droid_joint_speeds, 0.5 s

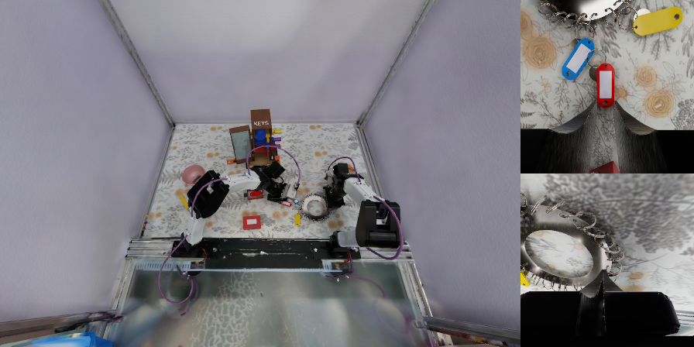R joints -2 80 41 -47 -5 -3, 185 -302 25, 8 9 -99, 2 -100 -9, 0. L joints -50 117 78 -25 35 52, 228 -83 21, -21 -63 -75, -94 35 -3, 21. Camera -173 -1 957, 51 2 -86, 1 -100 -2

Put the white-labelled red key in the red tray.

[-0.01, -0.05, 0.10, -0.14, 0.00, -0.01, 1.00, 0.07, -0.15, -0.19, 0.12, 0.03, 0.00, 1.00]
